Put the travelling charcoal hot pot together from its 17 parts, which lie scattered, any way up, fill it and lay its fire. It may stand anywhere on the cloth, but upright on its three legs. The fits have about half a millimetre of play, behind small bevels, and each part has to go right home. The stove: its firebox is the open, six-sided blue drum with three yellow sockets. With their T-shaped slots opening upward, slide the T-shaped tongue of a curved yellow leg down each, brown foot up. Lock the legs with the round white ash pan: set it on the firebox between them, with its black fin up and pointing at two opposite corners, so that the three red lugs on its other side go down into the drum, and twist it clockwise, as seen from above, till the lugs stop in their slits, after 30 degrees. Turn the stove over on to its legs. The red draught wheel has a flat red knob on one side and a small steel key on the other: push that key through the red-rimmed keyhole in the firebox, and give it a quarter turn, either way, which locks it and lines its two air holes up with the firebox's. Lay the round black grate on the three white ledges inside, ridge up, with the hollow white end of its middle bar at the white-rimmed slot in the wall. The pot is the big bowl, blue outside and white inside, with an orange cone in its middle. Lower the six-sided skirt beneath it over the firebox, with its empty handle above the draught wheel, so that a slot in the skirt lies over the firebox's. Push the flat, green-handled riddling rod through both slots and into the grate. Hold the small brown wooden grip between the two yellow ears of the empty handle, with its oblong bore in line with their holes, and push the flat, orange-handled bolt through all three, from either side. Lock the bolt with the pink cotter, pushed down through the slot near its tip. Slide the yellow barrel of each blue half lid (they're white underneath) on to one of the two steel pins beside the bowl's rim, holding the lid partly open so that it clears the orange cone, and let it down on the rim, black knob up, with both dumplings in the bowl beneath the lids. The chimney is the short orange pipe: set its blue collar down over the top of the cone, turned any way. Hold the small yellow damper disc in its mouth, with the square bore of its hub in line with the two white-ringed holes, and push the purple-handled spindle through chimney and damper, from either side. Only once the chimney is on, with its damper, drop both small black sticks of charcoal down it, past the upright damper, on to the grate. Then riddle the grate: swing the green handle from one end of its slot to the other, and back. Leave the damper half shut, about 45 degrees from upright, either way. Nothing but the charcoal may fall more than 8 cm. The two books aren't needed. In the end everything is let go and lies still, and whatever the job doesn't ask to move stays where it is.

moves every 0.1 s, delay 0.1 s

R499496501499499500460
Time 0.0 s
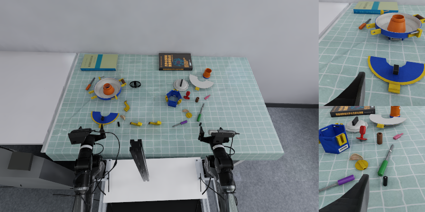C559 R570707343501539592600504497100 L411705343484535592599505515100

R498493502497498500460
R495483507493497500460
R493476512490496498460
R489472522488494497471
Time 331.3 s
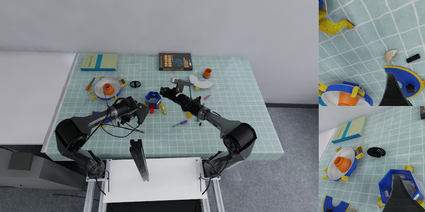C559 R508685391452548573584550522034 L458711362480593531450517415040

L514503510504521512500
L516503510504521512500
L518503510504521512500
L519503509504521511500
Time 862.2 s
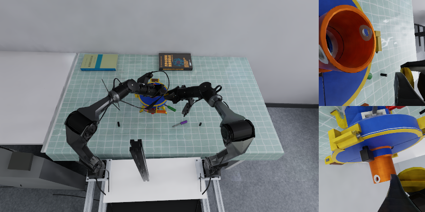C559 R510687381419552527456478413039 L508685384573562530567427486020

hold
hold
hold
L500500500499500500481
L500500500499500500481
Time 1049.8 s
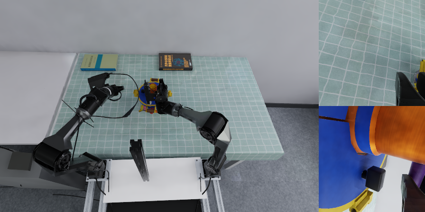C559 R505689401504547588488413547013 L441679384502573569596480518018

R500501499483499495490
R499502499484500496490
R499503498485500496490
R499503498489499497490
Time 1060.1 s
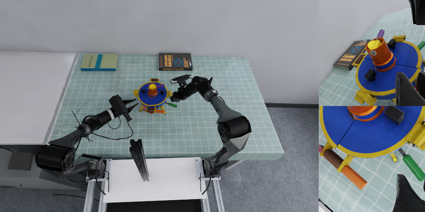C559 R521696381456587520581529552024 L471685369575520563549548427017

R484496504490509519500 L501504497
R485495506490510519500 L501503497
R486494508491510519500 L501504497
R488492510491510519500 L501504497
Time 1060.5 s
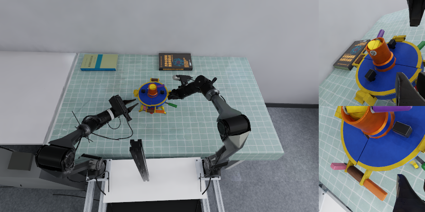C559 R516693382440578518577552537024 L471685369575520563549548427017

R489491512491510519500 L501504497
R492490513492510518500 L501504497
R493490512493509517500 L501503497
R495493510495506513500 L501503497
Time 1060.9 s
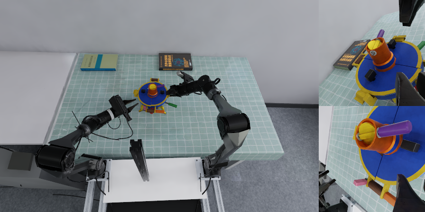C559 R513689386427565520569570521024 L471685369575520563549548427017

R496496508496504509500 L501503497
R498499504498502505500 L501503497
R498502501 L501503497
R498503500 L501502498
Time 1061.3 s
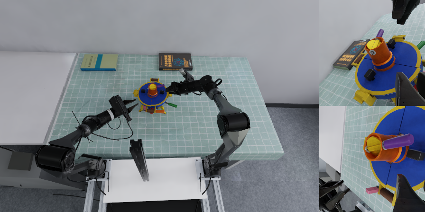C559 R512687389422559523562577514024 L471686369575520563549547427017

R498503500 L501502498
R498503500 L501502498
R498503500 L501502498
R499503500 L501502498
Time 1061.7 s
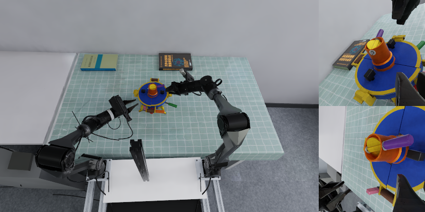C559 R512687389422558523562577513024 L471686369575520563549547427017

R499502499 L501502498
R499502499 L500502499
R499502499
R499502499
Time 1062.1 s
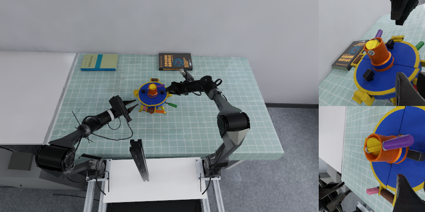C559 R512687389422558523562577514024 L472686369576520562548547426017

R499502499
R499502499
R499502500
hold
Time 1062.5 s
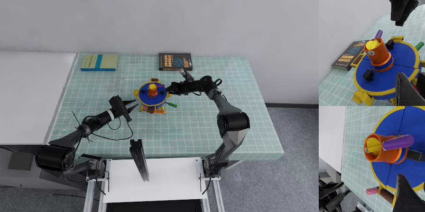C559 R512688389422558523562577514024 L472686369576520562549546426017

hold
hold
hold
R504499498501500498525 L498500503499498501533
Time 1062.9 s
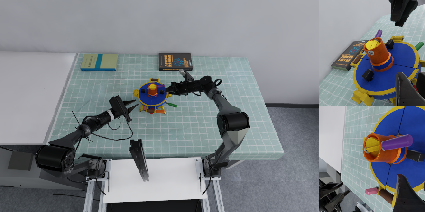C559 R512688389422558523562577514024 L472686369576520562549546426017

R508499496501500496525 L495500507500496501533
R519500492503501492513 L486498515500491502519
R529499489504503487500 L478495523500486503500
R538498487505504484500 L470493529500482504500
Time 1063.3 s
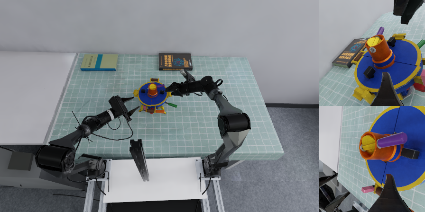C559 R515688388425562524565574515049 L470687370573522565551546427049

R543498486506505482500 L465489532501480504500
R534499489505505486500 L472488525502484502500
R530499490504505488500 L472487521501484502500
R527499492504505489500 L472487519501485502500
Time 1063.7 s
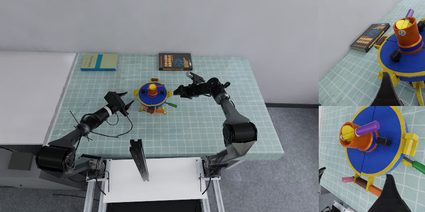C559 R526688383437572529577562516049 L461686379560526576562547436049

R526499493504504490500 L472487518501485502500
R518499496503503493500 L479489513501489501500
R513499498502503495500 L482489510501490501500
R510499498501503496500 L483489509501491501500
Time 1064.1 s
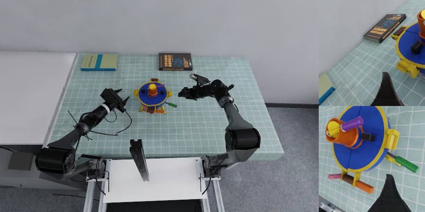C559 R533688381444576533583554516049 L454686383549528583568547444049

R509498498502503496500 L483488509502492501500
R509498499502502497500 L485489508502493501500
R508498499502502497500 L487489506502493501500
R507498500501502497500 L489489505502494501500
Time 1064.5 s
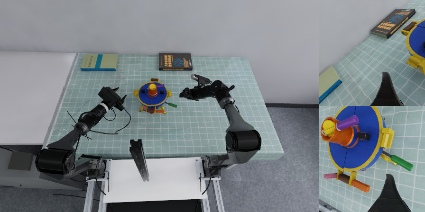C559 R535688380446577534584552515049 L450685385543529586572547448049

R505498499501502498500 L489489505501494500500
R504498500 L489489505501494500500
R503497500 L489489505501495500500
R503497500 L492490504502496500500
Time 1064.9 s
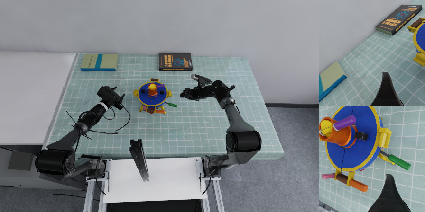C559 R535688380448578535585551514049 L447685387538530587574547451049

R503497500 L494490502502497500500
R503498500 L496491501
R503498500 L497491501
R503498500 L497491501
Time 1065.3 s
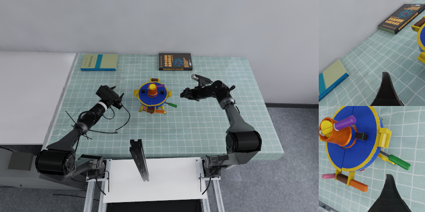C559 R536688380448578535585551514049 L446684387537530588575547453049

R502499501 L497491502
R502499501 L497491501
R502499501 L497491501
R502499501 L497491501
R502499500 L497491501
R502499500 L497491501
L497491501
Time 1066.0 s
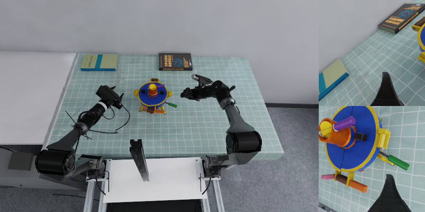C559 R536687380448578536585550514049 L446684387537530588575547453049

L497491501
L497491501
R499501503501499498460 L497491501
R496502506501498496460 L498492501
R491504514502497492466 L498493501
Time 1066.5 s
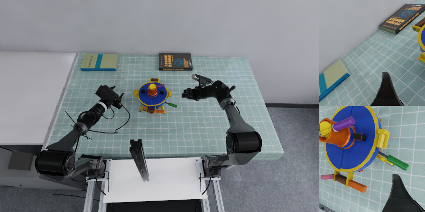C559 R536688380449578536586549514025 L446684387536530588575547453049

R487506522503496489485 L498493502
R481507530505496487500 L498493502
R476508534507495485500 L498494501
R481506527506496489500 L498494501
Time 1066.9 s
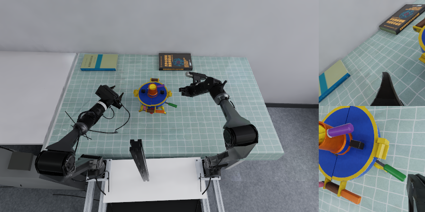C559 R532689387458583537591538520000 L446683387536529588575547454049

R478504526507496490500 L498495501
R475502525508496491500 L498495501
R474502525508496491500 L498495501
R476501521508496493500 L498495501
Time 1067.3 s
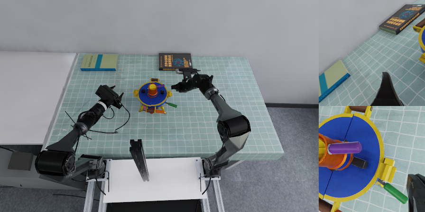C559 R525691396466584541593525527000 L446683387536529588575547454049

R479501516507497494500 L498495501
R482500513506498496500 L499495501
R484500511504498497500 L499494501
R487500510504498498500 L499495501
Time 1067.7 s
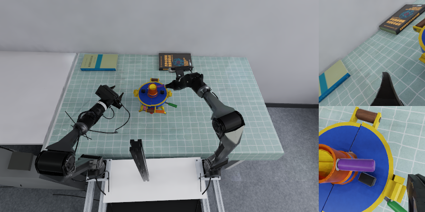C559 R519692400470584546594516531000 L446683387536529588575547454049

R489500508503498498500 L498495501
R489499507503499498500 L498495501
R489499507503499498500 L498495501
R488499507503499499500 L499495501
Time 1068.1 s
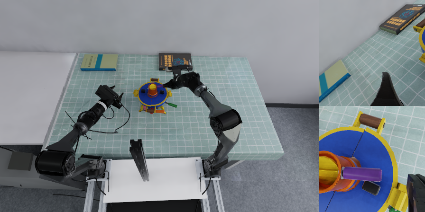C559 R517692402471583548593513533000 L446683387536529588575547454049

R490500506503498499500 L499495501
R492500504 L499495501
R494500503 L499495501
R495499503 L499495500
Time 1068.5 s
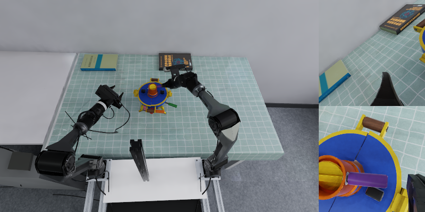C559 R515692403472582549593511534000 L446683387536529589575547454049

R496499503 L499496500
R496499502 L499496500
R496500502 L499496500
R496500502 L499496501
R496500502 L499496501
R496500502 L499497500
R496500502 L499497500
R497500501 L499497500
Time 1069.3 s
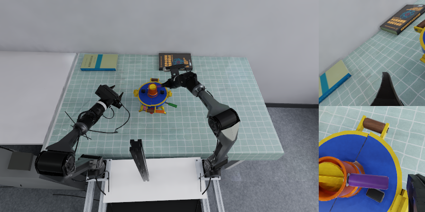C559 R514692404472582549593511535000 L446683387536529589575547454049

R498500501 L499497500
L499497500
L500497500
L500497500
R498499500 L499497500
R497499500 L499497500
R495500499 L499497500
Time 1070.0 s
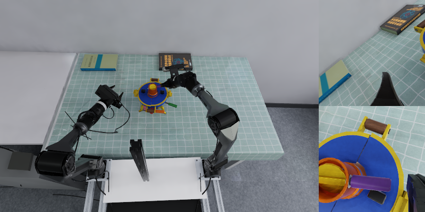C559 R514692404472582550593511535000 L446683387536529589575547454049

R494500498 L500497500
R492500497 L500497500
R492500497 L499497500
R494501498 L499497500
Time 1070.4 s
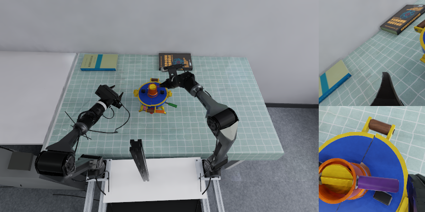C559 R511691404471582550593511535000 L446683387536529589575547454049

R495501498 L499497500
R496501499 L500497500
R496500499 L500497500
R497500499 L499497500
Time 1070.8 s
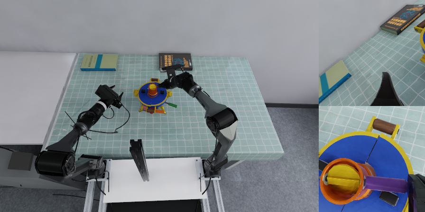C559 R510692403472582550593511535000 L446683387536529589575547454049

R498500499 L499497500
L499497500
L500497500
L500497500
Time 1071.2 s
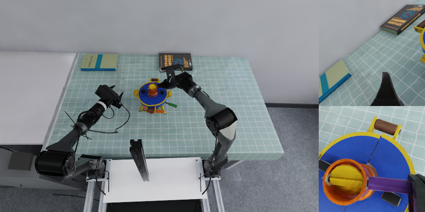C559 R509692403472582550593511535000 L446683387536529589575547454049

L499497500
L499497501
L499498501
L500498500
L500498500
L500498500
L499498501
L499498500
L500497500
L500498500
L500498501
L500498501
L500498500
R498500499 L500498500
R497500499 L500498501
R498500499 L500498501
L500498500
L500498500
L500498501
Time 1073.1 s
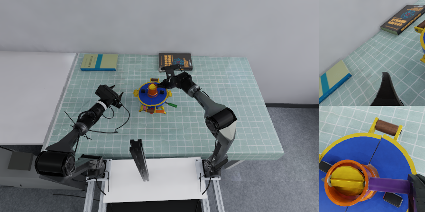C559 R509691403472582550593511535000 L445683387536529589575547454049

L500498501
L500498500
L500498500
L500498501
L500498501
L500498500
L500498500
L500498501
L500498501
L500498500
L500498500
R501500500 L500498501
R503500501499501500500 L500498501
R510499503 L500498500
R516498505 L500498500
R525495508 L500498501
R531492510 L500498501
R529490509 L500498500
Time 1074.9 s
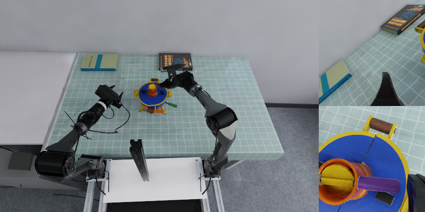C559 R512692404472583549593511535000 L445683387536529589575547454049

R525489507 L500498500
R521489505 L500498500
R519489505 L500498500
R517489504 L500498500
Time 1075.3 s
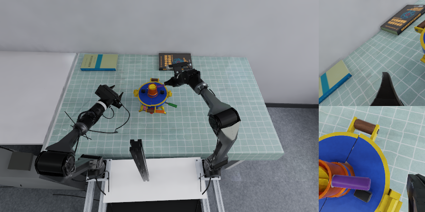C559 R519690406473583548593511535000 L445683387536529589575547454049

R515490504 L500498501
R512491503 L500498501
R512491503502500501540 L500498500
R512491503502501501540
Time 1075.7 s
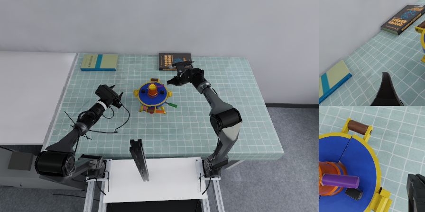C559 R523689407472583548593511535006 L445682387535529589575548455049

R513490504502501501538
R510492503501501501519
R508493502501500501506
R505493501
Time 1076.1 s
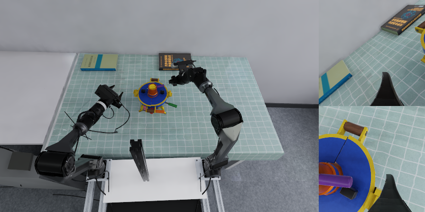C559 R525688407473583548593511535049 L445682387535529589575548455049

R505494501
R505494501
R505494502
R505494502
R505494502
R505494501
R505494501
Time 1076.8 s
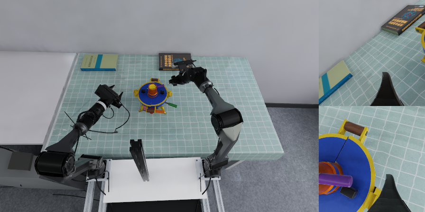C559 R525688407472583548593511535049 L445682387535529589575548455049

R504495501
R503495501
R503496501
R503496501
R503496501
R503496501
R503496501
R503496500
R503496500
R503497500
R502498500
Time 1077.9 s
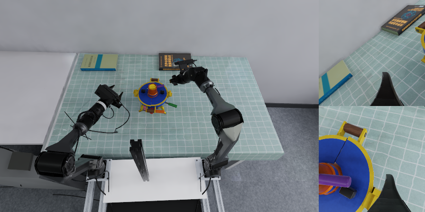C559 R526687408472583549593511535049 L445682387535529589575548455049

R502498500
R502498500
R502498500
R502498500
R502498500
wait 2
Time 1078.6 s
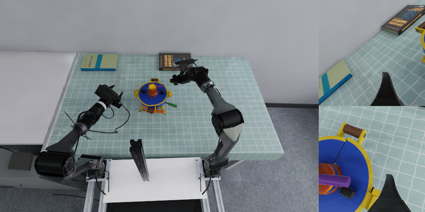C559 R526687408472582549593511535049 L445682387535529589575548455049

hold
hold
hold
hold
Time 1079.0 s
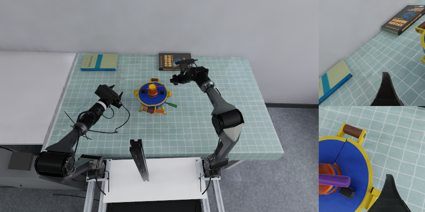C559 R526687408472582549593511535049 L445682387535529589575548455049

hold
hold
hold
hold
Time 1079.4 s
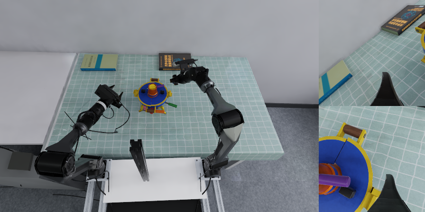C559 R526687408472582549593511535049 L445682387535529589575548455049

hold
hold
hold
hold
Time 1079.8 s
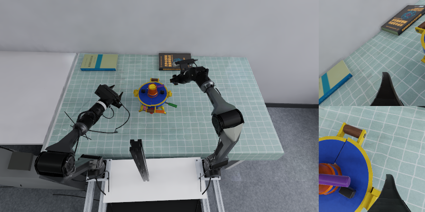C559 R526687408472582549593511535049 L445682387535529589575548455049

done
